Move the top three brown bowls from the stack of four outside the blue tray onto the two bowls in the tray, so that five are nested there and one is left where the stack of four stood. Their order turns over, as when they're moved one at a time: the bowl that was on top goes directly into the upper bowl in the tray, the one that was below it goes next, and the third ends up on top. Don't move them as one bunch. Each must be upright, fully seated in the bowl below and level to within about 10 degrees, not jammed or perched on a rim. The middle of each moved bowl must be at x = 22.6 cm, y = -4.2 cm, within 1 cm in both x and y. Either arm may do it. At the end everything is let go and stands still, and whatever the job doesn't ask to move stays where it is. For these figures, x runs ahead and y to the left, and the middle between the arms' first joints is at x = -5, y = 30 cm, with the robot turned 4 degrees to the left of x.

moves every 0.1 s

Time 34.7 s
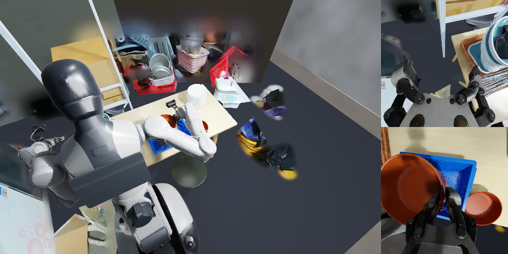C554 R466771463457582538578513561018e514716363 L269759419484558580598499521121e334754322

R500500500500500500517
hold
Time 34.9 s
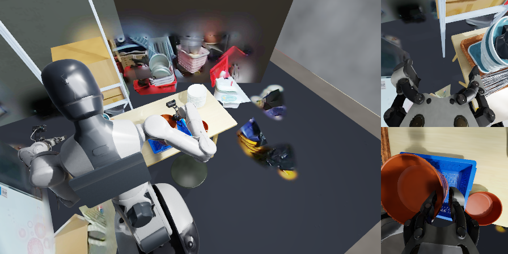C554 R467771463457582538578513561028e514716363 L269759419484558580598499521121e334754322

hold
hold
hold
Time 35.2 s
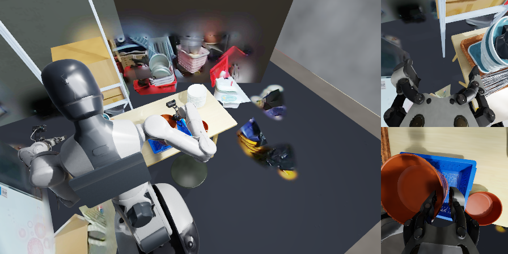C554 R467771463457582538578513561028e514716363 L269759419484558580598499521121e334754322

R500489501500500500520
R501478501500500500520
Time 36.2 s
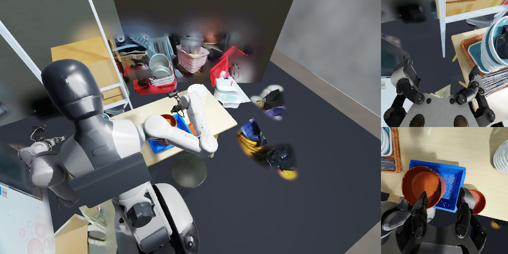C554 R470750466456582538578513561072e517714367 L269759419484558580598499521121e334754322

hold
hold
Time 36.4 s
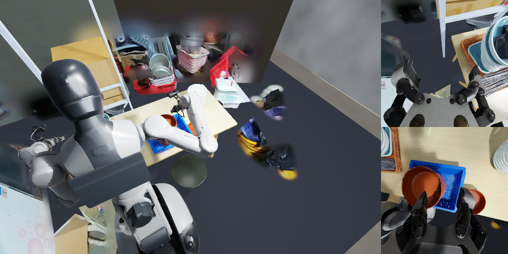C554 R470750466456582538578513561072e517714367 L269759419484558580598499521121e334754322

hold
hold
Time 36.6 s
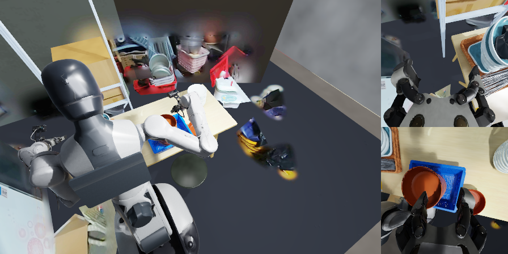C554 R470750466456581538578513561072e517714367 L269759419484558580598499521121e334754322

hold
hold
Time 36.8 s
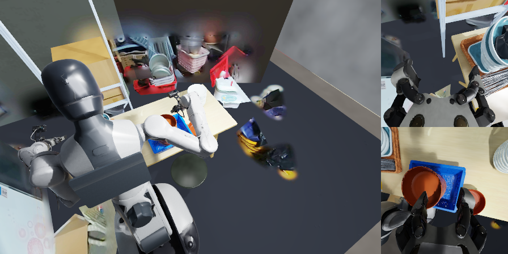C554 R470750466456581538578513561072e516714367 L269759419484558580598499521121e334754322

hold
hold
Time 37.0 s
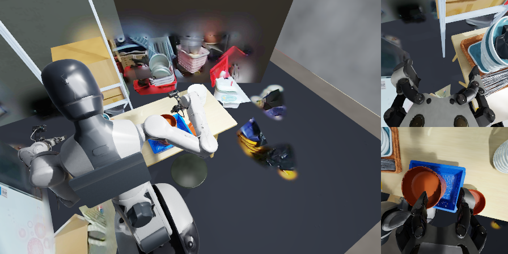C554 R470750466456581538578513561072e516714367 L269759419484558580598499521121e334754322

hold
hold
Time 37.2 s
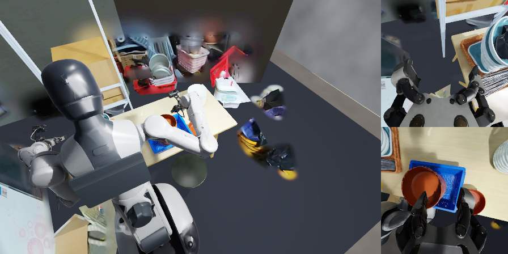C554 R470750466456581538578513561072e516714367 L269759419484558580598499521121e334754322

done
